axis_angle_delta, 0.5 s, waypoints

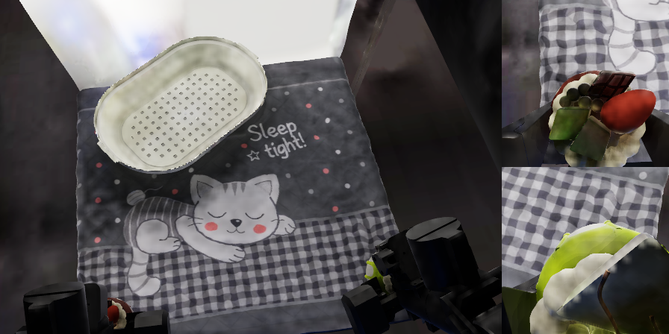R 289 -170 35, 48 13 -87, 27 -96 1, 55. L 292 233 37, 50 -2 -87, -6 -100 -1, 63. Camera 168 53 691, 45 -8 -89, -17 -99 0

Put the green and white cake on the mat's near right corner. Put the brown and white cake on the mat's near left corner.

right position: 0.0 0.0 0.1; rotation: 0.76 -0.62 -0.18 0.5; gripper: 8.6
left position: 0.0 0.0 -0.1; rotation: 0.48 0.64 -0.60 0.2; gripper: 8.6
